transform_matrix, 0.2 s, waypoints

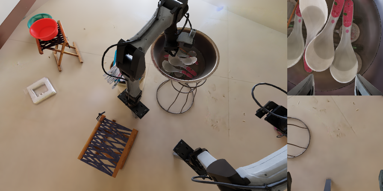R 270 -279 669, 45 -1 -89, 0 -100 1, 98. L 313 214 605, 20 -27 -94, -87 -50 -4, 47. Camera -133 11 1169, 25 24 -94, 69 -72 0
right matrix: 0.893 -0.001 0.450 0.270 0.005 -1.000 -0.011 -0.279 0.450 0.012 -0.893 0.669; gripper: 0.098
left matrix: 0.455 -0.868 0.200 0.313 -0.825 -0.495 -0.271 0.214 0.334 -0.042 -0.942 0.605; gripper: 0.047

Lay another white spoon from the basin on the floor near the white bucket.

right matrix: 0.893 0.000 0.450 0.270 0.005 -1.000 -0.010 -0.279 0.450 0.012 -0.893 0.669
left matrix: 0.375 -0.917 0.132 0.309 -0.854 -0.398 -0.336 0.188 0.361 0.013 -0.933 0.595; gripper: 0.048
